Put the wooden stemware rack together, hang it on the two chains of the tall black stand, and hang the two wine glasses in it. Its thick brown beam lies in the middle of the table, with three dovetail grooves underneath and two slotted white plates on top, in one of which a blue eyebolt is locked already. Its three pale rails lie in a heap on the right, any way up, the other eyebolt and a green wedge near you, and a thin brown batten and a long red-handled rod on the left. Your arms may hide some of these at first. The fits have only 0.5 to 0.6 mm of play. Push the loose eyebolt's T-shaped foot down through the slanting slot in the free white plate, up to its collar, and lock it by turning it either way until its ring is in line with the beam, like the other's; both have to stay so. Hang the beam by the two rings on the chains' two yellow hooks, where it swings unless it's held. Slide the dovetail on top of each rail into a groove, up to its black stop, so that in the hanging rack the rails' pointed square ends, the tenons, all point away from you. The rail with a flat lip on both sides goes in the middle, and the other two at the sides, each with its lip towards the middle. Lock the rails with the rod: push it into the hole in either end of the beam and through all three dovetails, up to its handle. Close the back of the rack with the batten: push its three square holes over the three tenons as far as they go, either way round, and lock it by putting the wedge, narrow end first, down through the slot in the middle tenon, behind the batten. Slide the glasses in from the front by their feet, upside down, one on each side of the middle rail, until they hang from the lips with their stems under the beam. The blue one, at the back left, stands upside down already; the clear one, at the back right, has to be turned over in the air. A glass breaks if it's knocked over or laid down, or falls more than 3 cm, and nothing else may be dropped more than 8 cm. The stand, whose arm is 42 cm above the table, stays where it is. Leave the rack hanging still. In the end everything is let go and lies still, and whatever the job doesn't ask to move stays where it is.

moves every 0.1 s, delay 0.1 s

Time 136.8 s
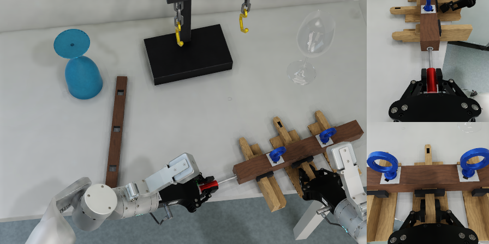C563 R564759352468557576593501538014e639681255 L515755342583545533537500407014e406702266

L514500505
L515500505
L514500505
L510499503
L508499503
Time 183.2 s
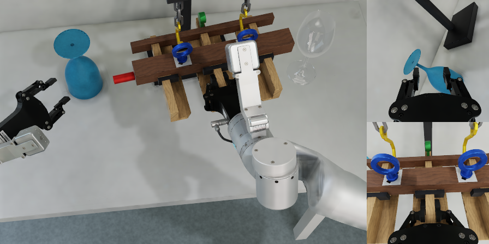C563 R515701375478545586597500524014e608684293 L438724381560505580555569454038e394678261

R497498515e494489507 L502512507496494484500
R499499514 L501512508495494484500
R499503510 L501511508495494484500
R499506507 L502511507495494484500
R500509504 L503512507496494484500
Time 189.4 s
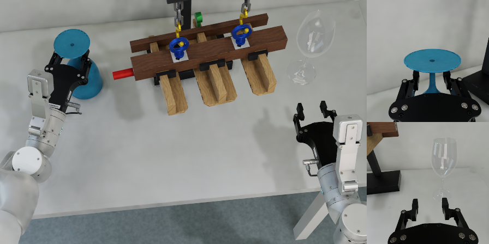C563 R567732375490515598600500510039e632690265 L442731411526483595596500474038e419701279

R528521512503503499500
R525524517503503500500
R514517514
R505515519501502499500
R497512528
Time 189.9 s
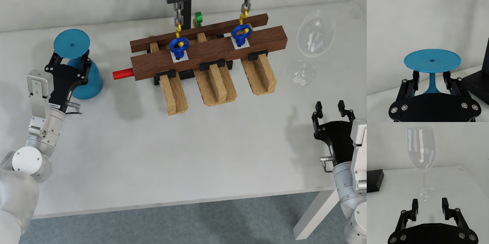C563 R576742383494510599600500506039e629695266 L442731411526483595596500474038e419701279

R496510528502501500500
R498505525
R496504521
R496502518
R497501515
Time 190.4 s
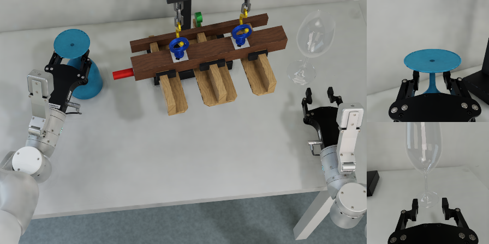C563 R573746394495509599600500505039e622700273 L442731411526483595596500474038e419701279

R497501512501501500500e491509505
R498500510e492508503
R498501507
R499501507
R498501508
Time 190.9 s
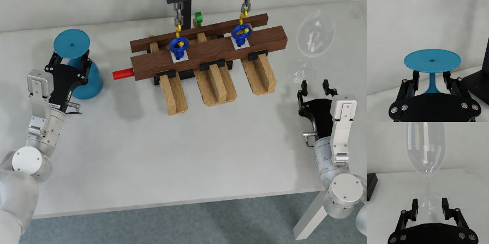C563 R572747398496508600600500505039e618703275 L442731411526483595596500474038e419701279

R498500508
R498499507
R499498504
R500498502
R500498501
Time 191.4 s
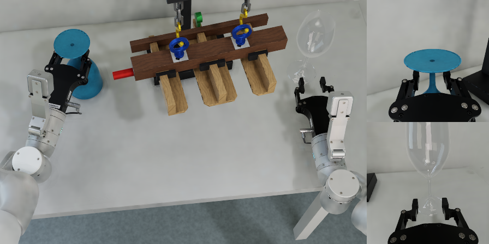C563 R571748400496508600600500504039e616704277 L442731411526483595596500474038e419701279

R500498501
R500498501
R500498501
R500498501
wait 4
L500500500500500500461
L500500500500500500461
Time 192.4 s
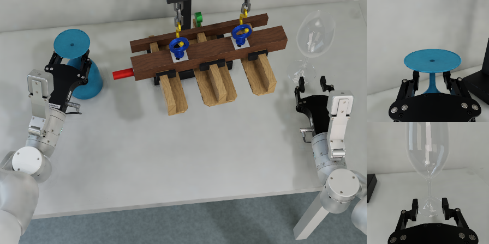C563 R571747400496508600600500504039e616704277 L442731411526483595596500474019e419701279

L500500500500500500473
L500500500500500500489
L500500500500500500489
L500500500500500500489
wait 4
L500497499
L500493497
L499488491
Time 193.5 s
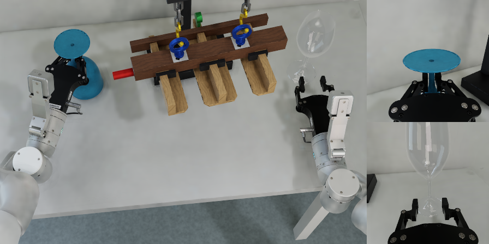C563 R571747400496508600600500504039e616704277 L442731410526484595596499473011e416699278

L498484485
L500485475
L502487468
L502492475
L502494474500501500490
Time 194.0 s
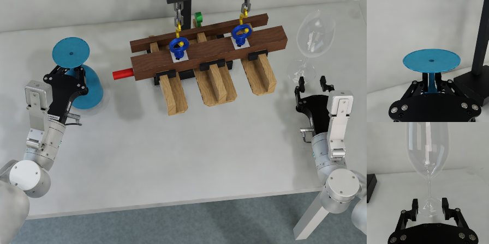C563 R571747400496508600600500504039e616704277 L444725399526484595596500473011e405693271

L504494468
L504495466500501500490
L504495466
L504495465e482497476
L505496466500501500490e484498477
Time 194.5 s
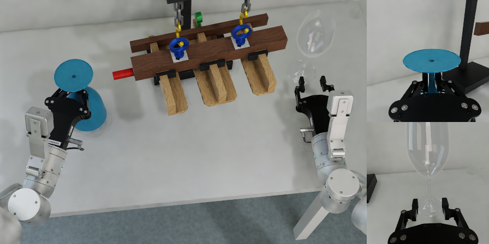C563 R571747400496508600600500504039e616704277 L448722383528483595596500472011e397689262

L504498466
L505497465
L507498467500501500490
L511498468
L514498468499501500490
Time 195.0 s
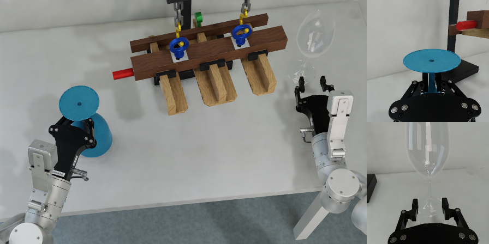C563 R571747400496508600600500504039e616704277 L453720367529483594596500471011e392687254

L515499471
L517498473500502500490
L522498473
L522499474
L524499474499502500490
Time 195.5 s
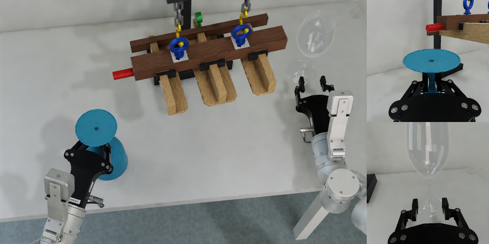C563 R571747400496508600600500504039e616704277 L463719354531483594595500468011e390687250

L526499474
L523498477e501509497
L528498482500502499490e505512502
L532498486
L524498491
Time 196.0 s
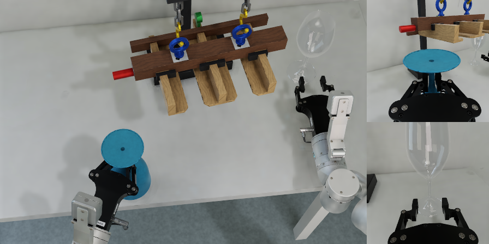C563 R571747400496508600600500504039e616704277 L477718345533484593594501467011e392691251

L525498498500502499490
L530498504
L523497503
L524497504
L529498508500501500490
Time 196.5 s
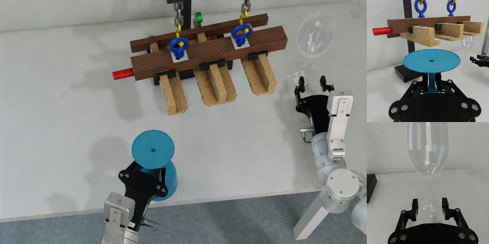C563 R571747400496508600600500504039e616704277 L488718346534484593594500465011e398696259

L524497505
L520496505
L522498507
L524496506e516513510
L519497505e512511507
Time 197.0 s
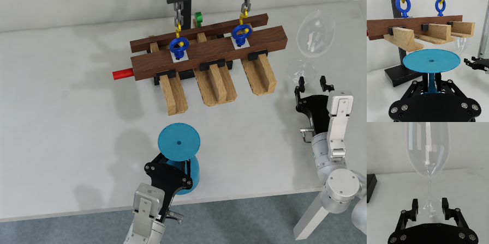C563 R571747400496508600600500504039e616704277 L500717349536484592593500464011e404701266

L516499503
L513499503500501500490
L510499502
L508498502
L506497502
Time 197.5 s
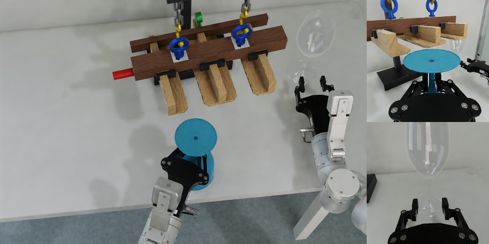C563 R571747400496508600600500504039e616704277 L507718351537484592593500463011e409704269

L505498503
L506498503
L507498503
L504498502
L501498501
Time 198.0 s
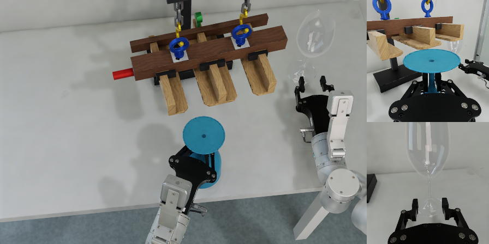C563 R571747400496508600600500504039e616704277 L510717352537484592593500463011e411705270

L499498501
L499498501
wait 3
L499499502
L499499504
L499498509
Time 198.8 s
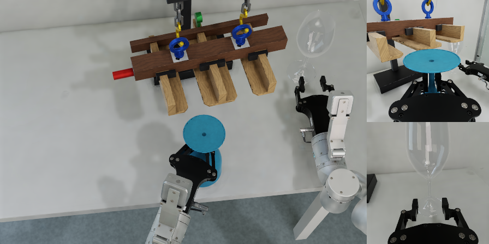C563 R571747400496508600600500504039e616704277 L509717352536484592593500463011e411704271

L499498514499501500490
L497497521
L495497526
L494498530
L494499531
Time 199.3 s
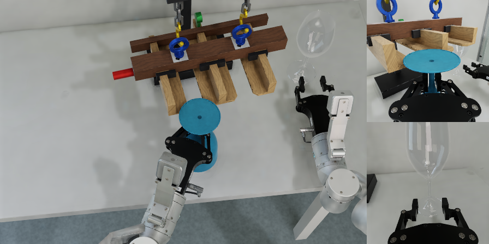C563 R571747400496508600600500504039e616704277 L507716363537485592593499462011e412702273

L494499532
L494500532
L494499531e507503504
L494499528e507504503
L495502520
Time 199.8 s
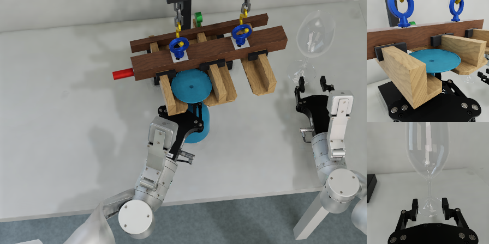C563 R571747400496508600600500504039e616704277 L503716379537485592593500462011e415702276

L497503515
L499501513
L498499512
L499499510
L499500507
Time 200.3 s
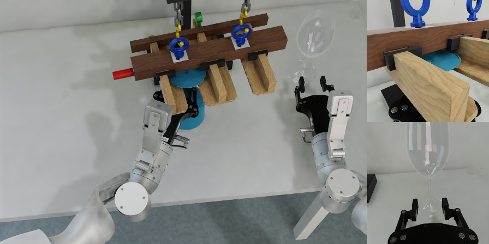C563 R571747400496508600600500504039e616704277 L501717385537485592593500463011e417702277

L500500506
L500500506
L500499506
L500501503
L500503501
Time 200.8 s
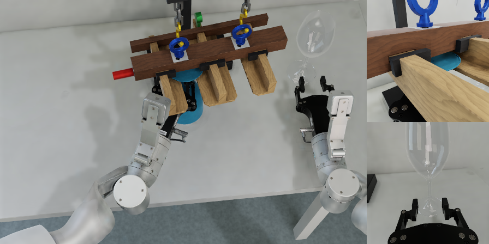C563 R571747400496508600600500504039e616704277 L501717388537485592593500463011e418702278

L501503500
L502503499
L502503498
L501503498
L501503498
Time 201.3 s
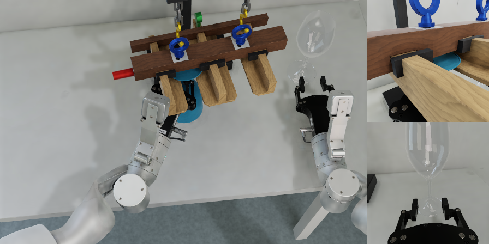C563 R571747400496508600600500504039e616704277 L501717388537485592593500463011e418702278

L501502499
hold
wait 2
L500500500499500500519
L500500500499500500519
L500500500500500500516
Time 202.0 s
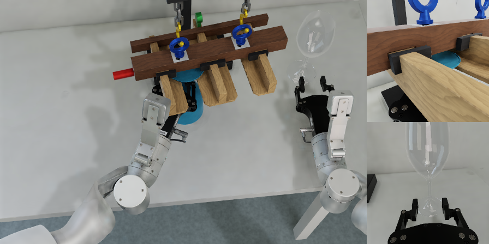C563 R571747400496508600600500504039e616704277 L501718388537485592593499462025e418702278

hold
hold
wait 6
R500501505 L499500497
R500502509 L497500494
R501504518 L493502488
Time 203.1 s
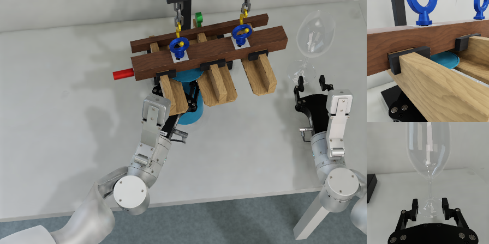C563 R570748402495508600600500505039e613704278 L501717387537485591593499462028e417702277

R502505525 L491504483
R502505529501501500500 L489504478
R503505529 L488504476
R503504524 L487504475
R504502520 L487504474
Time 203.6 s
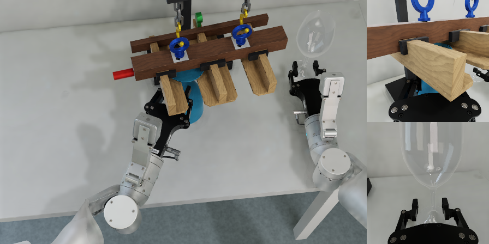C563 R569751415495507600600500505039e604707284 L496718376537485591593500462028e410701271

R504501514 L482504473
R503501509 L477504472
R503500504 L483504483
L482503484e485499482
L477501479
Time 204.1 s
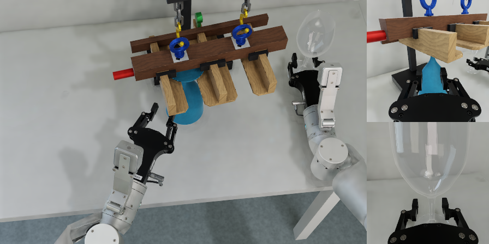C563 R570751419496507600600500504039e598708287 L489719365538485591592500462028e401699262

L473502478
L473501478
L472501477
L472502478
L482502486
